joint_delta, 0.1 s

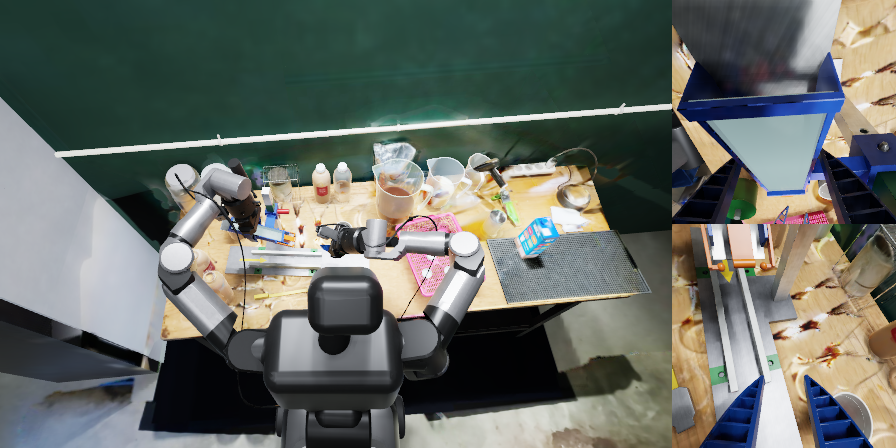R joints -89 -59 83 -113 118 -35 104, 438 34 179, 39 60 -70, 92 -31 25, 34. L joints -106 73 -88 -75 117 88 -21, 439 266 261, 0 -11 -99, 100 -6 0, 67. Camera -181 -18 1344, 51 1 -86, -1 -100 -2

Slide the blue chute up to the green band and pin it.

R492547525593591621492501 L500500500500500500500499
